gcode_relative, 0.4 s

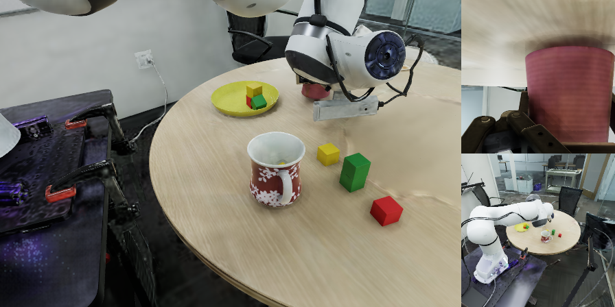R 725 134 47, 22 85 -47, -97 25 0, 68. Camera 306 -496 375, 20 77 -61, 95 -31 -9

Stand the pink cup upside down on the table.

G91 G1 X0.3 Y-0.4 Z0.6 A-0.1 B0.3 C0.1 S87.3
